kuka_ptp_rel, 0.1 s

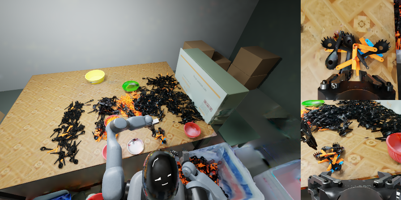R joints -79 33 12 138 65 -27 44, 409 -200 171, 78 14 -60, 15 -99 -2, 103. L joints -38 -76 102 -69 -86 34 24, 583 -3 87, 11 -28 -95, -94 -35 0, 24. Camera -109 45 1310, 70 2 -71, 7 -100 3

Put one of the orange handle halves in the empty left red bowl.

L: PTP_REL {A1 0.54, A2 -0.37, A3 0.20, A4 0.72, A5 0.22, A6 -0.27, A7 0.27}
L: GRIP(24.0)
